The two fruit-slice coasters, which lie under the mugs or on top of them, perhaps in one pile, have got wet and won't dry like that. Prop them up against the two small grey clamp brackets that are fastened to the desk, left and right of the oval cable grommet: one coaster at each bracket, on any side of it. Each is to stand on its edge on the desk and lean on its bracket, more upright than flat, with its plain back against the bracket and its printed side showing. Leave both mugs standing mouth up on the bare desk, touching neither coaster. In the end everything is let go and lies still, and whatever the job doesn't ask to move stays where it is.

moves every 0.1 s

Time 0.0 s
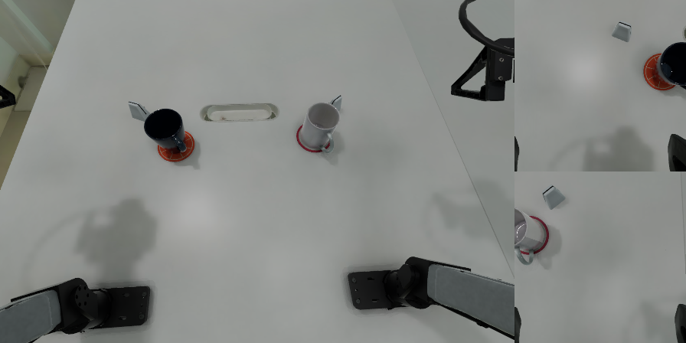C567 R585568311500589547600499501099 L406567305498587549600499505098

L508508505497500500500
L516515510495501500500
L529529519490501499500
L535539526487499499500
L538544531485498499500
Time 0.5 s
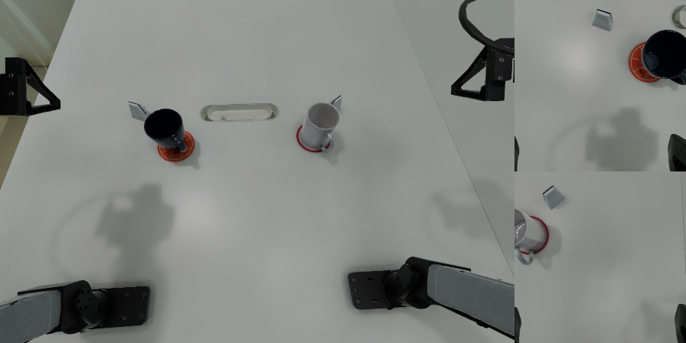C567 R585568311500589547600499501099 L417575310502592539600498498098

L538544531486496500500
L538542531486495500500
L538541530487495500500
L539539531487496500500
L540537532488496500500
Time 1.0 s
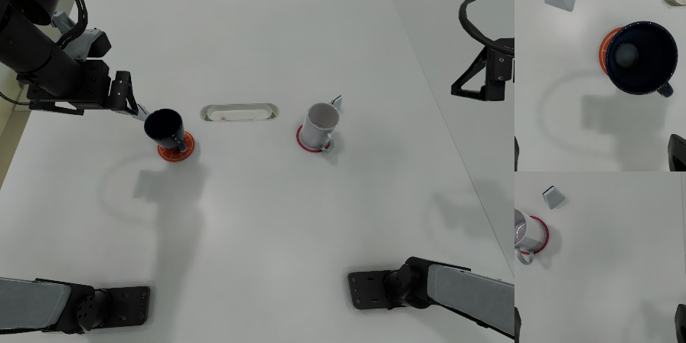C567 R585568311500589547600499501099 L435594321503599517600498497098

L535530528490497500500
L530526521491497500500
L521519513492497500500
L516513507493497500500
L511509503494497500500
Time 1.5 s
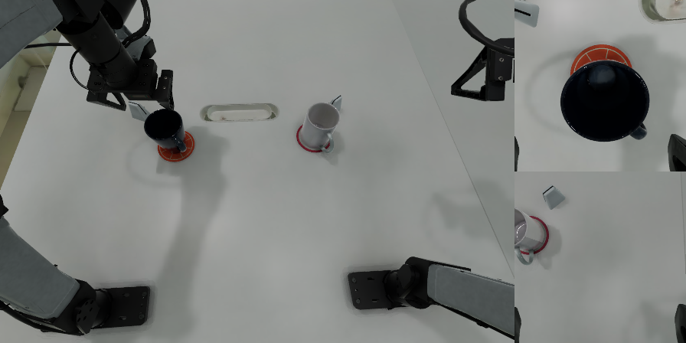C567 R585568311500589547600499501099 L445604331503600509600498497098

L508507499495498500500
L504504496495498501500
L503503496496499500500
L502502496497499500500
L502502496497499500500
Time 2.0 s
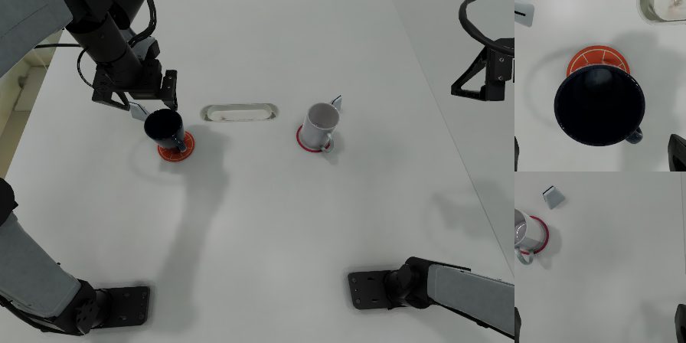C567 R585568311500589547600499501099 L446605331502600508600498498098

L502502495497499500500
L502502495497499500500
L502502495497499500500
L502502495497499500500
L502502495497499500500
L501502496497499501500
L501502497
L500502499
hold
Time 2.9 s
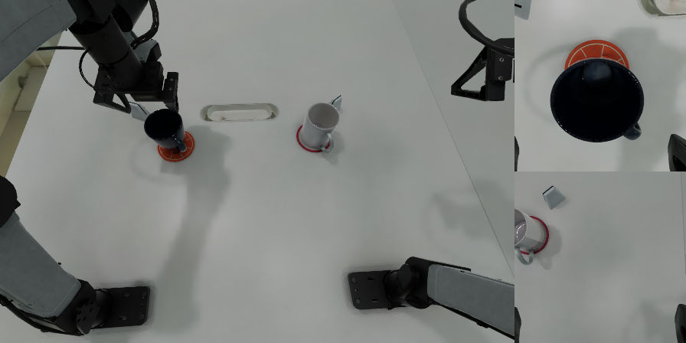C567 R585568311500589547600499501099 L447605330502600505600498499098

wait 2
L502508500497500501500
L504516499496500501500
L504523498496500501500
L502526498497500501500
L500526499
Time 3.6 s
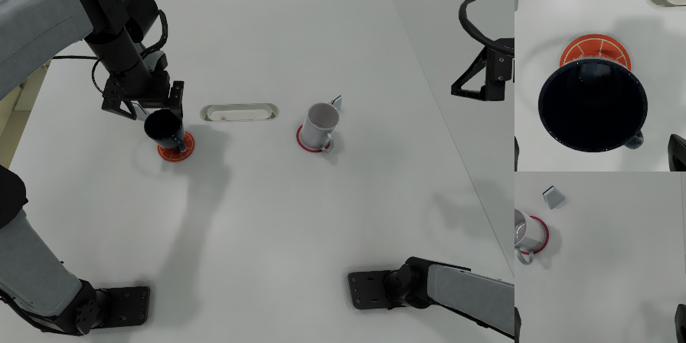C567 R585568311500589547600499501099 L448611329501600500600499499098

L500523501499500500500
L500520502
L500515502
L500513502
L500513501499500500500
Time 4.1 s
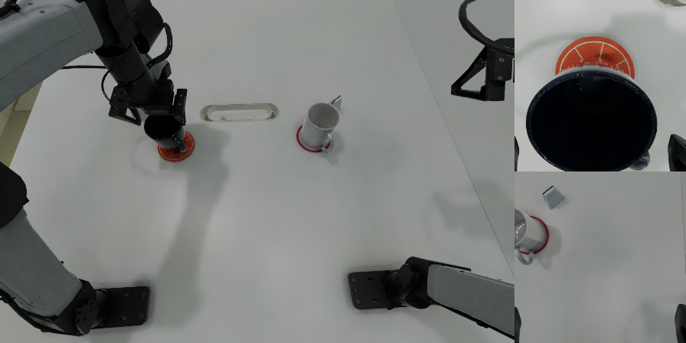C567 R585568311500589547600499501099 L448616330501600501600499499098

L500514500
L499516499
L499516499
L499513499
L499510500
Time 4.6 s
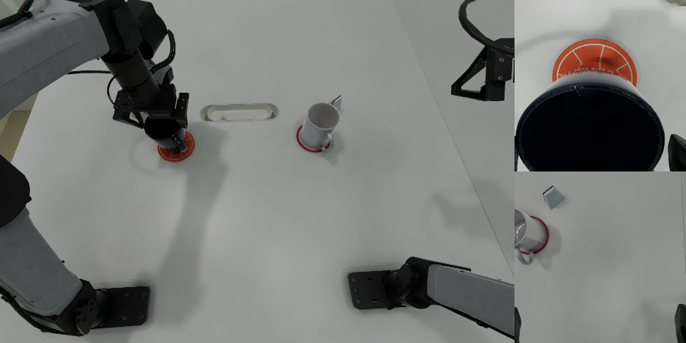C567 R585568311500589547600499501099 L448619330501600500600499499098

L499507499
L499506499
L499506498
L499506498
L499506498
L499506498
L499506498
L499506498
L499506498
L499506498
L499506498
